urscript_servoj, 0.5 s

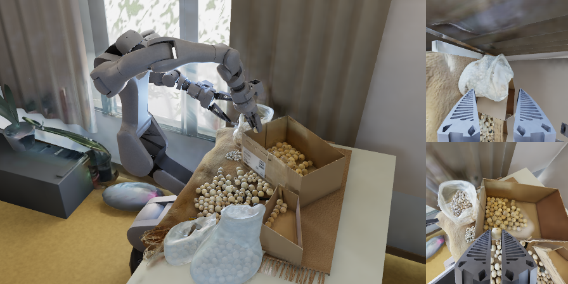R joints 44 -17 -122 -97 133 -47 -12, 518 79 224, 28 29 -92, 83 -56 7, 28. L joints 154 -17 -14 -164 -97 20 25, 359 268 174, 93 1 -37, 37 -2 93, 119. Camera 880 -1466 1232, -28 78 -56, 94 34 0
servoj([0.7595, -0.3026, -2.1256, -1.6917, 2.3154, -0.8256, -0.2056]) # right
rq_move(196) # right
servoj([2.6846, -0.2934, -0.2442, -2.8543, -1.6926, 0.3456, 0.4338]) # left
rq_move(2) # left

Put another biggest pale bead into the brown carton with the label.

servoj([0.2791, -0.1013, -1.9896, -1.2654, 1.8659, -0.7058, -0.1348]) # right
rq_move(203) # right
